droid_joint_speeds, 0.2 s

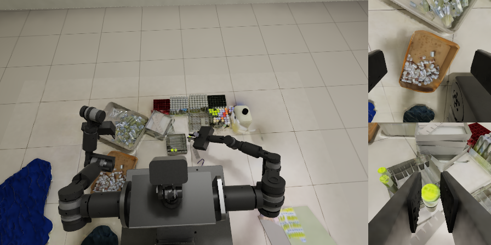R joints 141 -64 -4 65 -48 13 -78, 466 -107 163, 37 71 -60, 89 -45 1, 17. L joints -127 -90 104 -101 -13 136 -21, 418 405 323, 0 -1 -100, 1 -100 1, 86. Camera -100 -36 1480, 46 -2 -89, -5 -100 0

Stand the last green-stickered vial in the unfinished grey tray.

[-0.09, -0.39, 0.15, -0.37, 0.04, 0.69, -0.61, 0.86, 0.00, 0.00, 0.00, 0.00, 0.00, 0.00, 0.00, 0.00]
